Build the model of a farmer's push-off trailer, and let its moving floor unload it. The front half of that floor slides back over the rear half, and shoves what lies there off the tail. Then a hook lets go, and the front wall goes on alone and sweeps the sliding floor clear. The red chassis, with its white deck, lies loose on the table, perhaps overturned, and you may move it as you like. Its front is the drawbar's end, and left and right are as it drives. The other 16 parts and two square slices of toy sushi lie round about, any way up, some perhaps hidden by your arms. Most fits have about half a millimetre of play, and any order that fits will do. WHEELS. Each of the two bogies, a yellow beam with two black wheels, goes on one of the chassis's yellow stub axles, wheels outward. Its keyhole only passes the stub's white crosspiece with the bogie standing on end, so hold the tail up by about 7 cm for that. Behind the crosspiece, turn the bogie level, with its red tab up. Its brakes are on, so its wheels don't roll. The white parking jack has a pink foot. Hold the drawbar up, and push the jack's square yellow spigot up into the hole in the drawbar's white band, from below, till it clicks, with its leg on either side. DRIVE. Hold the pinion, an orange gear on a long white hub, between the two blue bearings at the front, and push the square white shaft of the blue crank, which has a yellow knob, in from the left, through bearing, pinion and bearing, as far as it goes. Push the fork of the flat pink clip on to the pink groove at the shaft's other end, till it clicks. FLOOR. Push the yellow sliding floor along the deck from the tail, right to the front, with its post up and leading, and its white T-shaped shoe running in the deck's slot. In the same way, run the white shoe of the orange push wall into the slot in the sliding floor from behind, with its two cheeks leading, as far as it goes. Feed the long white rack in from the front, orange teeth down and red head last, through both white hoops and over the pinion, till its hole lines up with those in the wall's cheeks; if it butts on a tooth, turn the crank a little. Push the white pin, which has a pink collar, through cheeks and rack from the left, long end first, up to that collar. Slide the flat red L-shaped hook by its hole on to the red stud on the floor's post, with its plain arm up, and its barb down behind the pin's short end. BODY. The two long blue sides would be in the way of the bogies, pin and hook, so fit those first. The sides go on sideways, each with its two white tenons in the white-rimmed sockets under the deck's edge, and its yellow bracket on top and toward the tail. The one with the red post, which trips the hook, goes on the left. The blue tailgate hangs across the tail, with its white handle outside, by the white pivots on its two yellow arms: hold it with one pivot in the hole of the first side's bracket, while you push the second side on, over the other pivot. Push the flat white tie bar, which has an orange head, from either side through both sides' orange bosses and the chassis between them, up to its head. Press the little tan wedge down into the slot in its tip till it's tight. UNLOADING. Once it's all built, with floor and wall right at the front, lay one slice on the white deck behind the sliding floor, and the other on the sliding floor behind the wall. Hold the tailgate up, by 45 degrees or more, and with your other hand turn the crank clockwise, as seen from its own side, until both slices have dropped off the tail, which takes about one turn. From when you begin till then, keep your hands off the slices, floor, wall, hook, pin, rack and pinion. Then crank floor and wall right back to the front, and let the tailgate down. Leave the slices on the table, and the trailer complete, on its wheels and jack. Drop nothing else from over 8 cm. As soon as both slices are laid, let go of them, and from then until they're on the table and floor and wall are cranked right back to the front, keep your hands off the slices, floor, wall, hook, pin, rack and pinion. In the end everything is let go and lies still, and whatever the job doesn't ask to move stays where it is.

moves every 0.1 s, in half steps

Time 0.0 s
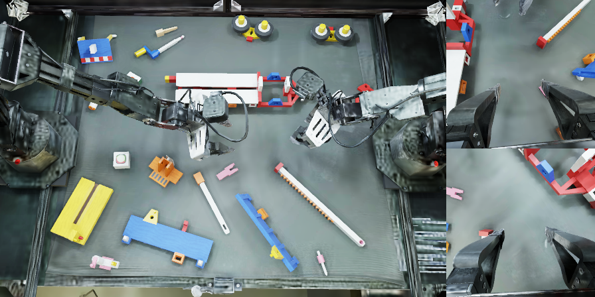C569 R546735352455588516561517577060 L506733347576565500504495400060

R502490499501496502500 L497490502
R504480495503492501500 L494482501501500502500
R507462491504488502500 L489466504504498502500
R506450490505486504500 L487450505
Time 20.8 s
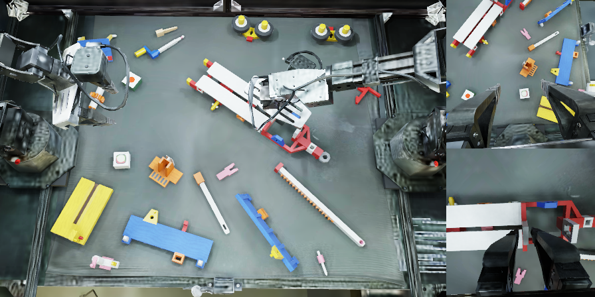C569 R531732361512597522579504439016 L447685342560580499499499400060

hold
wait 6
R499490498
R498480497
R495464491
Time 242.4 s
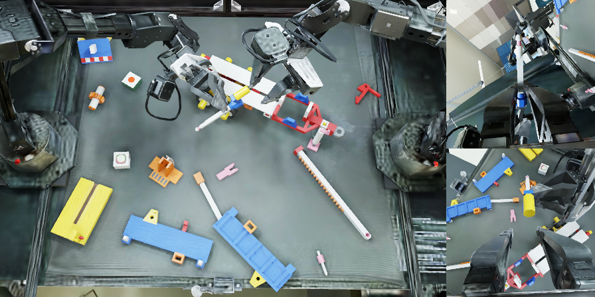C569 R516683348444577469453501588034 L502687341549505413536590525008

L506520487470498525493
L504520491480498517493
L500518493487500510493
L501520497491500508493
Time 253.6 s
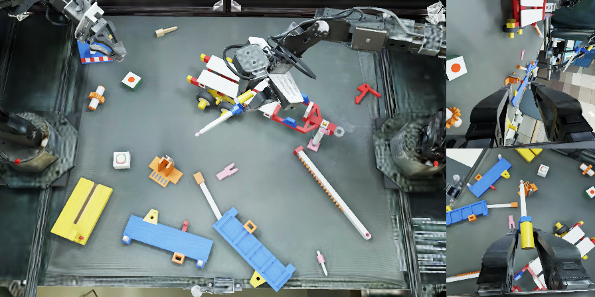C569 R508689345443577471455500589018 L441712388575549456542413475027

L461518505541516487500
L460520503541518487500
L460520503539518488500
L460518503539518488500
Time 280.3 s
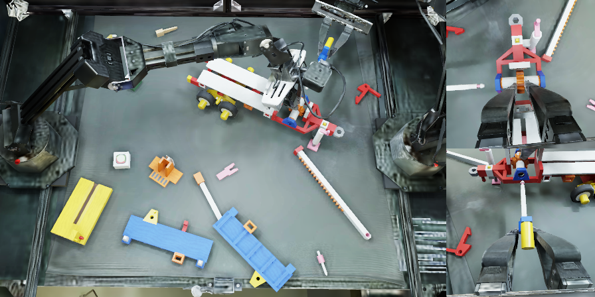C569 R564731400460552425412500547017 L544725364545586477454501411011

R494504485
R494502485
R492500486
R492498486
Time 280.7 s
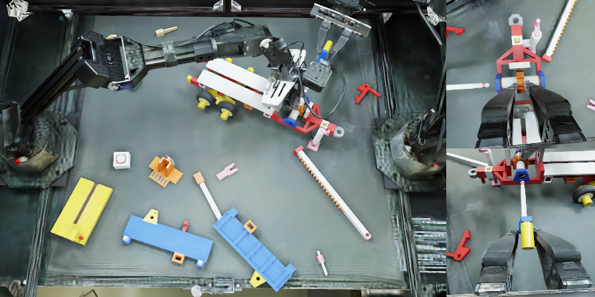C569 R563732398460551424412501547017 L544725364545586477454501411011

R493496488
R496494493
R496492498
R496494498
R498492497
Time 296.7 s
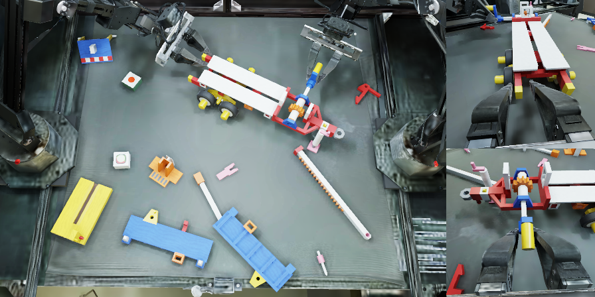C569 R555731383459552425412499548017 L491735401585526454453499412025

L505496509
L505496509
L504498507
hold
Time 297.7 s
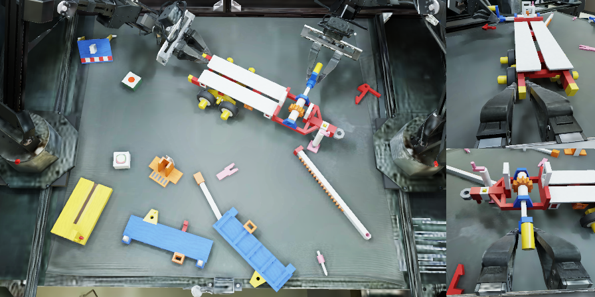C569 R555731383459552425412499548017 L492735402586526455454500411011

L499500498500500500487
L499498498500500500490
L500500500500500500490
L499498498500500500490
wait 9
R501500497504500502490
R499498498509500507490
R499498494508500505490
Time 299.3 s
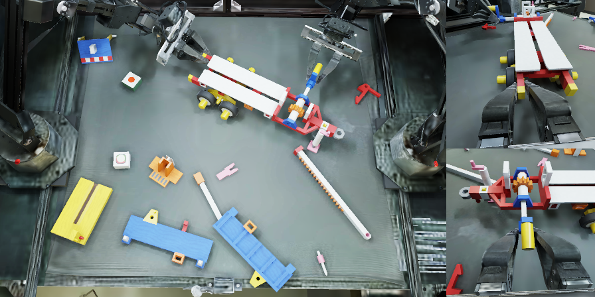C569 R555731382458553426412497548017 L492735402586526455454500411010

R499496494505500504490
R494496490
R494496485
R494498485
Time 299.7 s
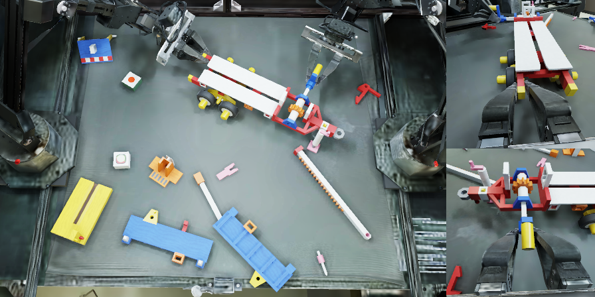C569 R555731382457553427413496549017 L492735402586526455454500411010

R491498482
R490498480
R490498480
R490498480
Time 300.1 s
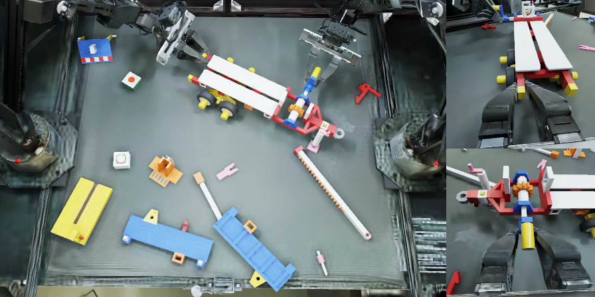C569 R554731380457553427413496549017 L492735402586526455454500411010

R490498483
R491498482
R490498480
R490498480
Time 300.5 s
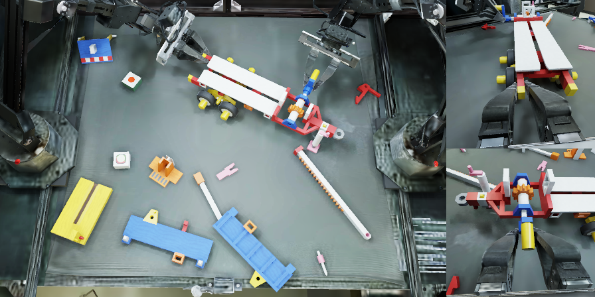C569 R553731378457553427413495549017 L492735401585526455453500411010

R489500478
R489498481
R490498483
R492498486
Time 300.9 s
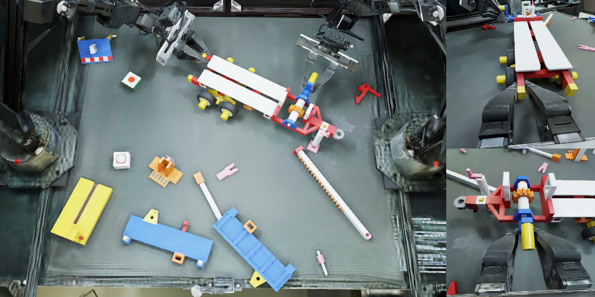C569 R552731376457553427412495548017 L492735401585526455453500412010

R495498487
R495498487
R494498485
R494498485
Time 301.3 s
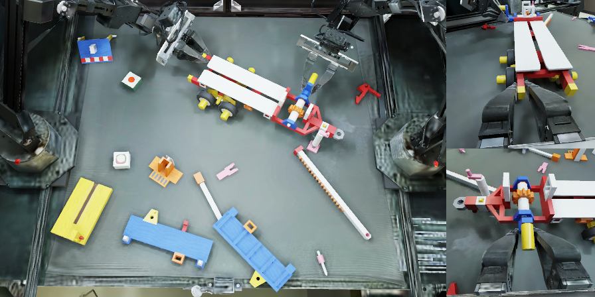C569 R552731376457554428413495548017 L492735401585526455453500412010

R493498488
R493500488
R495498487
R494498485
R494498490
R496500493
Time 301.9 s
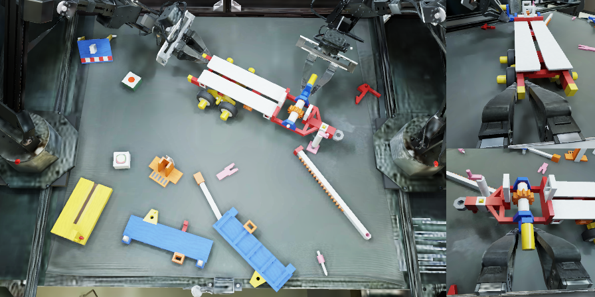C569 R551731375457554428413495548017 L492735401585526455453500412010

R496500493
R496500493
R497500495
R497500495
R497500495
R498498497503500501490
R497494499505500501490
R497496499
R497500502
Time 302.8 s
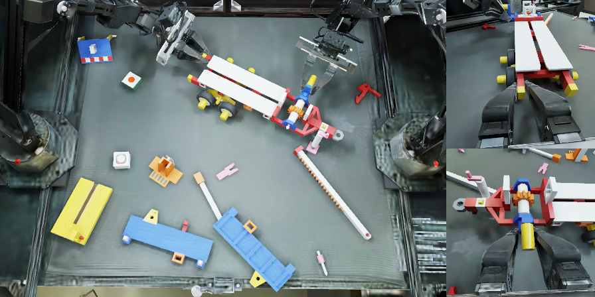C569 R551731374457555428413494548017 L492735401585526455453500412010

R500502500
R503504501
R503502501
R506500499
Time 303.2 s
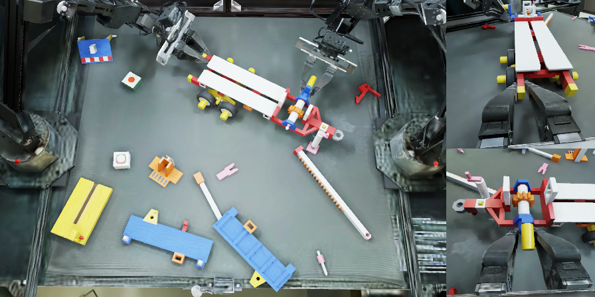C569 R550731374456555428413494549017 L492735401585526455453500411010

R507498500
R505494501
R502494503
R499494503
R498496504
R498496504
R498498504
R499500503
R498500501
R500498500
R498498497
R497498495
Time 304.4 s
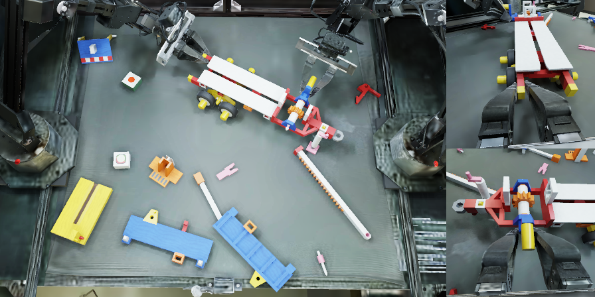C569 R550731373456555429413494549017 L492735401585526455453500412010

R496498493
R495500491
R496498493
R497498495
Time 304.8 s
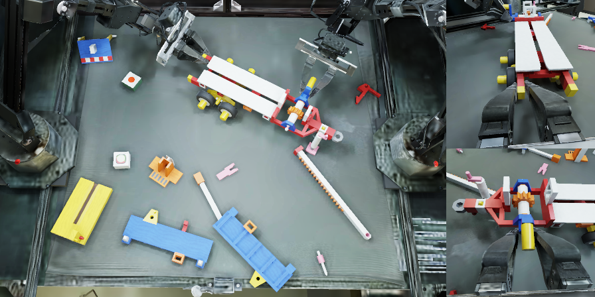C569 R550731373456555429413494549017 L492735401585526455453500412010

R497500495
R497498495
R497498495
R497498495
R497498495
R498498497
R498498497
R498498497 L499502503500498500514
R498498497 L499502503500498500510
L500500500500500500507
L497504495
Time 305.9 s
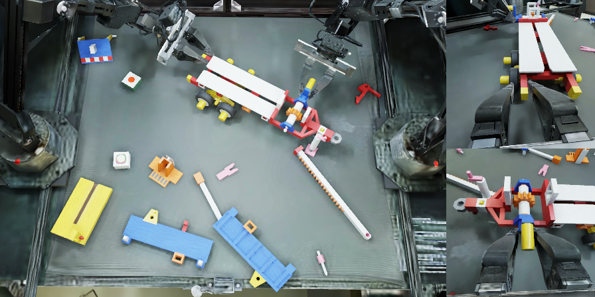C569 R550731372457555429413494548017 L492734402586526456455500411020

R502500503 L497504495
L498504497
R502500503 L498504497
hold
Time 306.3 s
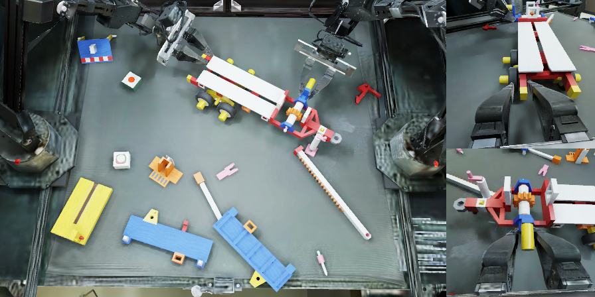C569 R550731372457555429413494548017 L492734402586526456454500411020

L497504499
R502500503
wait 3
L490500503
L482496509
L466492518
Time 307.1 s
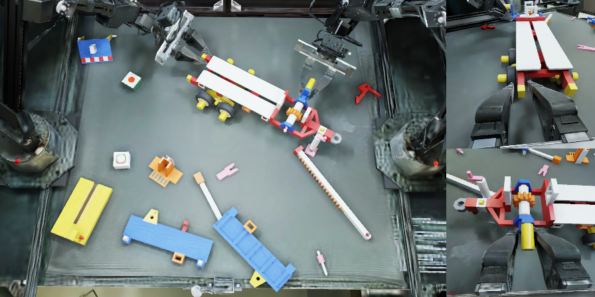C569 R550731372457555429413494548017 L491734402585526455453500412020

L459484525
L467462515505504501512
L477444500510510501512
L494424478516516500507
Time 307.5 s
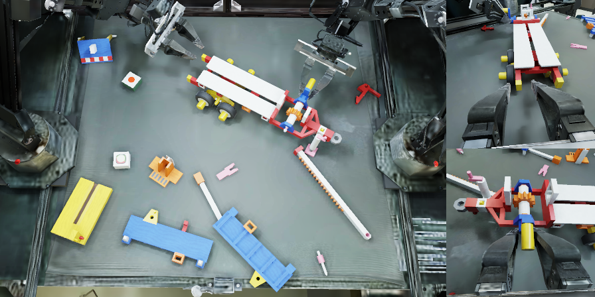C569 R550731372457555429413494548017 L485728403584528453450503413031

L502414468521522499500
L510404454526528501500
L515400447529534501500
L518400445532534499500
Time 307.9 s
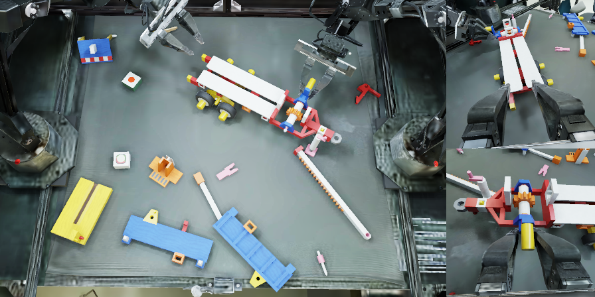C569 R550731372457555429413494548017 L485713395574536444436513424031

L517406446532534499500
L515416447532534499500
L515422447533534501500
L515430447533534501500
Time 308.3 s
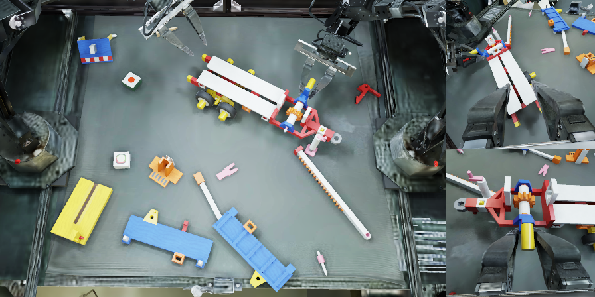C569 R550731372457555429413494548017 L487700385561548437422525443031

L517432446534534498500
L517444446532534499500
L518450448532534499500
L517458446532534499500
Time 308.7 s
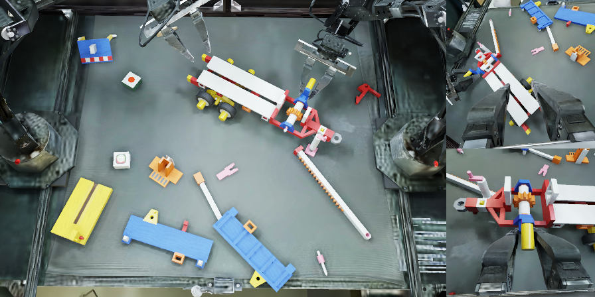C569 R550731372457555429413494548017 L489693377548559435413532464031

L518462448532534499500
L518472448532534499500
L518476448532534499500
L517486446532534499500
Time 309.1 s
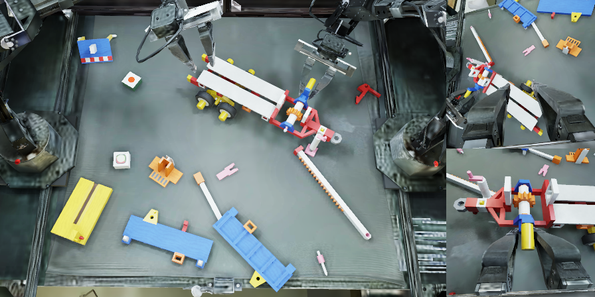C569 R550731372457555429413494548017 L490689366532573439407535493031

L518492448532534499500
L518502445531534498500
L519510447531534498500
L519522447532534499500
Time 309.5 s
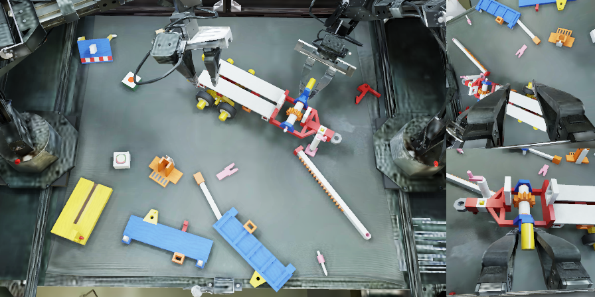C569 R550731372457555429413494548017 L491690356519583448408533520031

L522528447532534499500
L522542447532534499500
L523548449532534499500
L522560447531534500500
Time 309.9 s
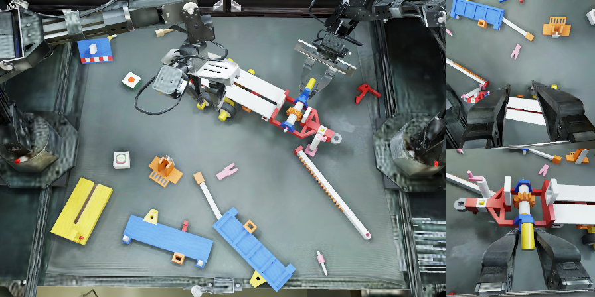C569 R550731372457555429413494548017 L494696347510592462415527545031

L522568447529534501500
L514552466520520502500
L513556467518518503500
L514564466523522503500
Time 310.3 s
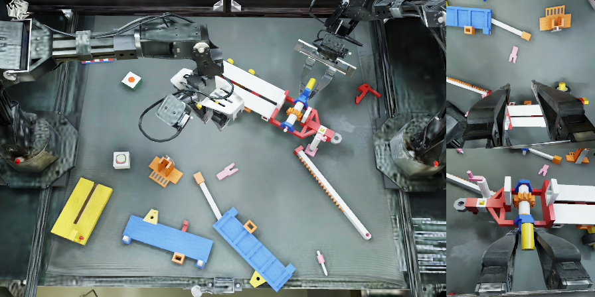C569 R550731372457555429413494548017 L495705340504597474423520560031

L512562470520520502500
L511564461520522502500
L513572464520524502500
L513574467520522502500
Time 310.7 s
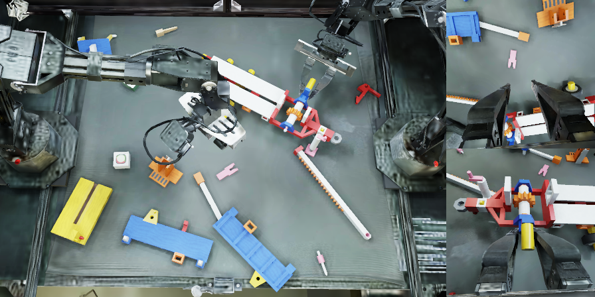C569 R550731372457555429413494548017 L497715334501599486431511572031

L511578463520522502500
L510578466517520501500
L509574472515518502500
L507566480513514502500
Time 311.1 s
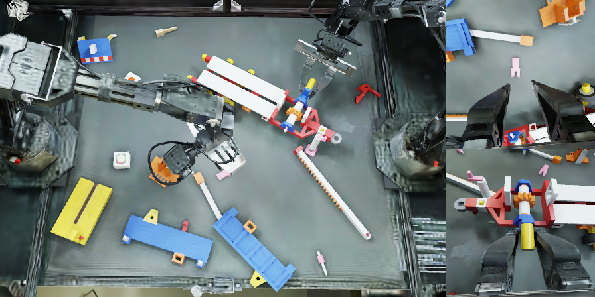C569 R550731372457555429413494548017 L498726329499600495440503580031

L506556487510510501500
L506548490505506501500
L504542491504506500500
L502532492
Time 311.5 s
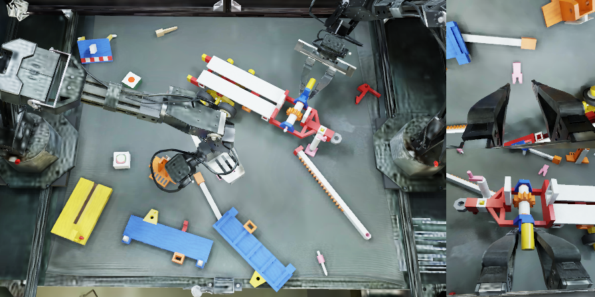C569 R550731372457555429413494548017 L498733328499600499443501582031

L503528493
L502526496
L502528499
L501530497
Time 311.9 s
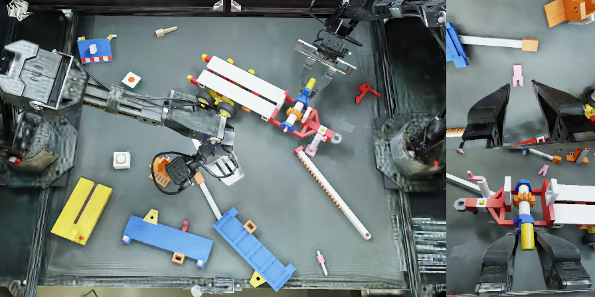C569 R550731372457555429413494548017 L498735328499600499443500582031

L502528496
L502526499
L502518496
L501516497
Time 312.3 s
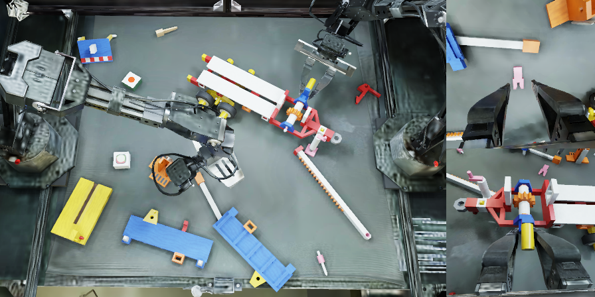C569 R550731372457555429413494548017 L498737328499600499443500582031

L501512497
L503510498
L501510497
L503510498
L502508496
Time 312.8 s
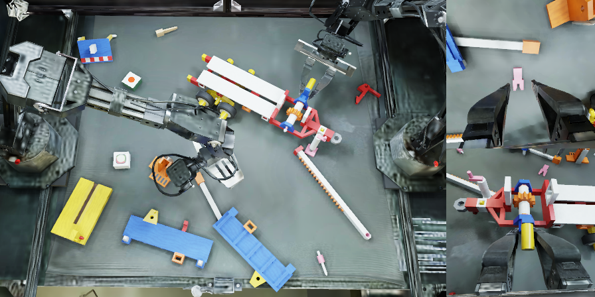C569 R550731372457555429413494548017 L498739328499600499443500582031

L502506496
hold
hold
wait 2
L504504502
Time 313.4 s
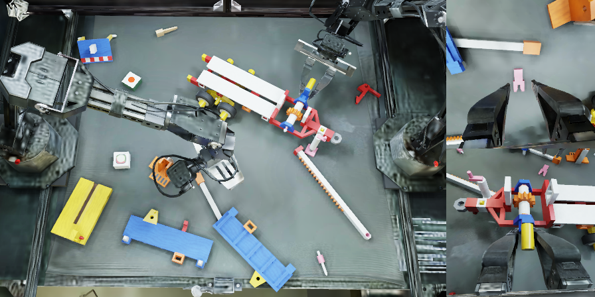C569 R550731372457555429413494548017 L498739328498600500444499583031

L505510501499500503500
L507510500
L510508501497500502500
L512506500
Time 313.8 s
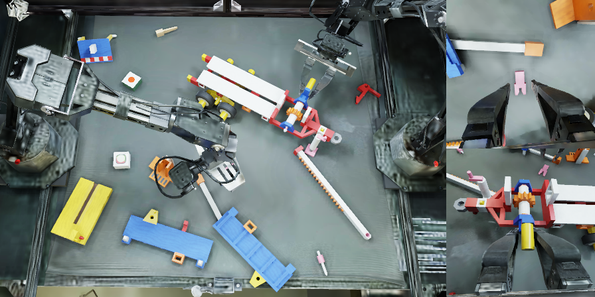C569 R550731372457555429413494548017 L499742327497600499445499583031

L511504503
L510506506498498501500
L510510508
L509506507
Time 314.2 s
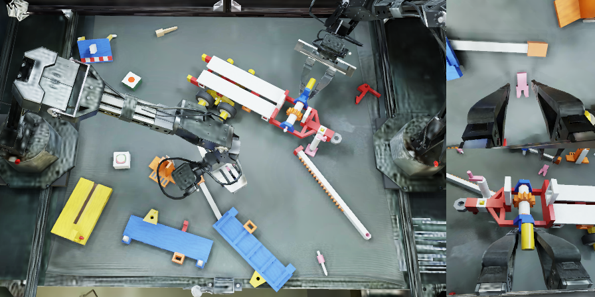C569 R550731372457555429413494548017 L499744327495600499445498583031

L507506508
L509508507
L506508506
L504510507
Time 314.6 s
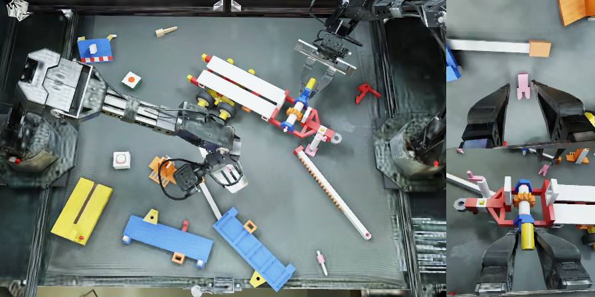C569 R550731372457555429413494548017 L500746327496600499445499583031

L501514506
L501512506
L500514507
L495516508
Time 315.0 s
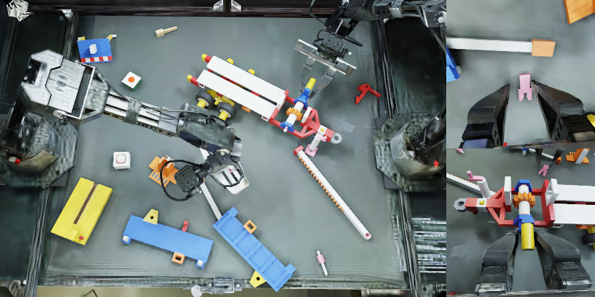C569 R550731372457555429413494548017 L501748327496600499445499583031

L495516508
L495510508
L495506508
L495504508
L500500500500500500500
L500500500
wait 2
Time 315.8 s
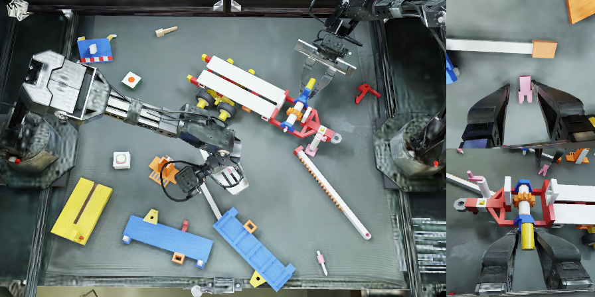C569 R550731372457555429413494548017 L501749327496600498445499583031

L501500502500500500469
L501502502500500500469
L499500503500498500482
L499500503500500500485
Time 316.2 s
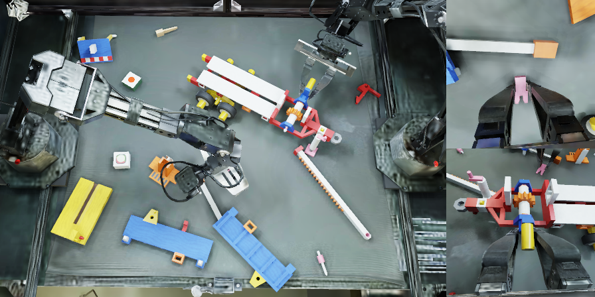C569 R550731372457555429413494548017 L501749326497600498445500584015

L498500501500500500485
L498500501500500500485
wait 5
L498490501
L497480502
L501460502
L502446499
L527440486493494488490
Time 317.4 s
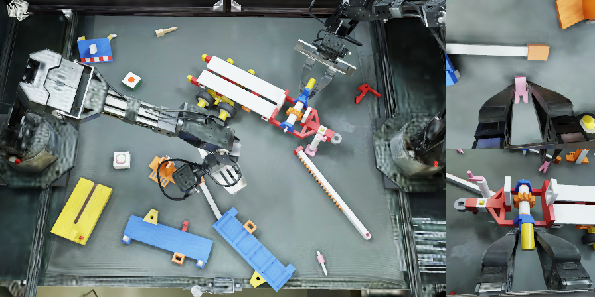C569 R550731372457555429413494548017 L499746327494600499445498584015

L546442472488488479490
L566456454481480472490
L578464444477474465490
L560470457482482474490
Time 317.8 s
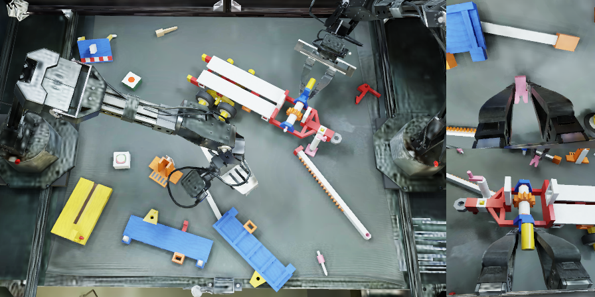C569 R550731372457555429413494548017 L508742321507599490437513576015

L559474455482482474490
L565476449479478473490
L577474442474474469490
L577472442472472468490
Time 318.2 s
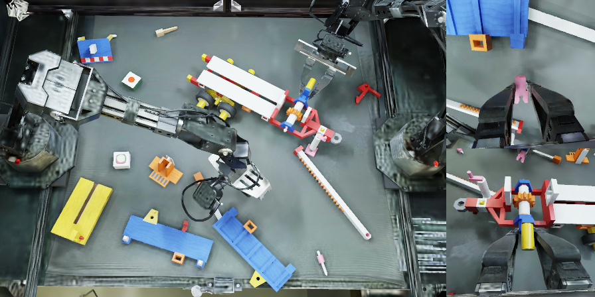C569 R550731372457555429413494548017 L518740315524595481430531565015

L575470446471472471490
L577466449471470471490
L575464453469470472490
L572460457469470472490
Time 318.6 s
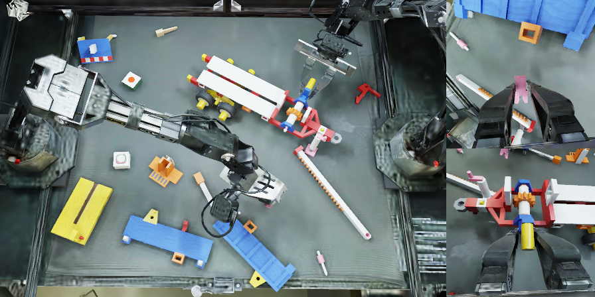C569 R550731372457555429413494548017 L529737308542587472426550546015

L571456462469468472490
L570452465469468472490
L568450469469470475490
L564450471469470475490
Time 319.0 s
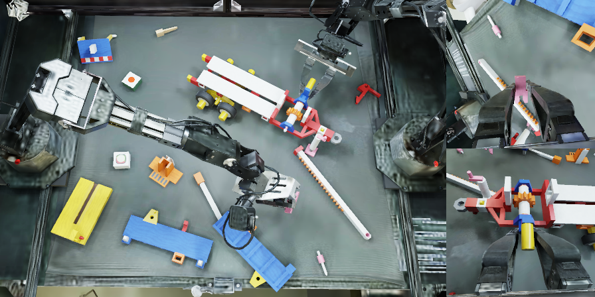C569 R550731372457555429413494548017 L539733304559575469428566522015

L564448478469468475490
L561446482469468475490
L558442484467468476490
L557442489467468476490
